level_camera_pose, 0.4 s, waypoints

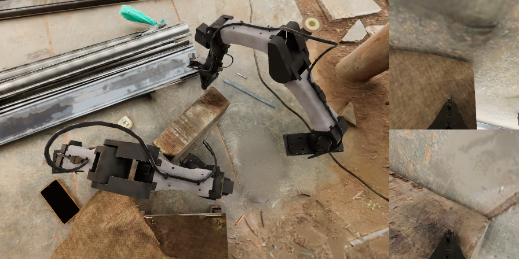R 70 744 372, -26 81 -52, 55 57 61, 0. L -16 745 55, -32 87 38, -63 10 -77, 0. Camera 828, 4 97 24, 100 -4 0
R518686343474581448555557561000 L496686264468587538437510423000

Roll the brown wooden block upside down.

R519685340476579444556558559000 L494686266468587538437511423000
